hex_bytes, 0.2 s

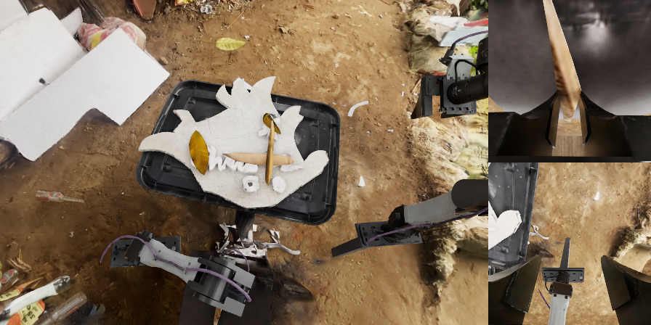R 557 603 458, -5 89 44, 100 2 7, 87. L -34 1146 -28, 3 100 -10, 99 -4 -16, 27. Camera 910, 4 90 43, 100 -5 0

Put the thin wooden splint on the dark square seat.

8008008008008008000008068008017FB7FF7F7C1D
